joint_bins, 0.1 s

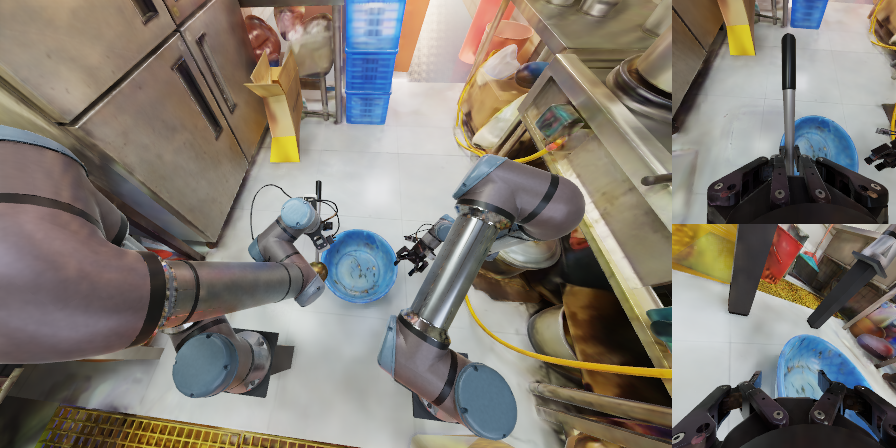R joints 64 -26 101 -114 -75 -24, 405 -250 197, -55 56 -63, 30 83 47, 88. L joints 46 -80 142 -168 -75 -224, 443 126 482, 36 -1 -93, 4 -100 2, 18. Camera 57 -10 1208, 49 8 -87, 10 -99 -4

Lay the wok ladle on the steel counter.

128 128 128 128 128 128 255 133 117 127 140 126 131 0
